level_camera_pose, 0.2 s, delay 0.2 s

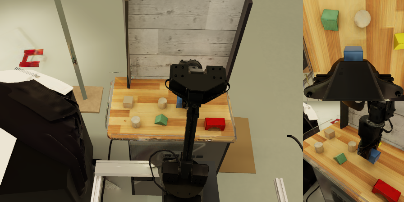R 109 753 568, 0 100 1, 10 -1 99, 29. Camera 809, 0 80 60, 100 0 0
R527688392500600501510499599029

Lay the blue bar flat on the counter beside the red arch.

R529694392500600500511500599000
